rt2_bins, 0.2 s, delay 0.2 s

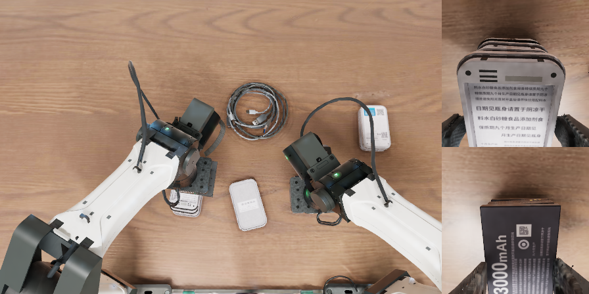R 207 -129 48, 15 1 -99, 2 -100 -1, 47. L 230 120 80, 3 -2 -100, -14 -99 1, 60. Camera 26 38 890, 33 2 -95, 0 -100 -2

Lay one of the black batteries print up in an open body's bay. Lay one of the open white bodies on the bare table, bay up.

0 127 128 133 118 136 160 148 140 124 134 133 126 88 124
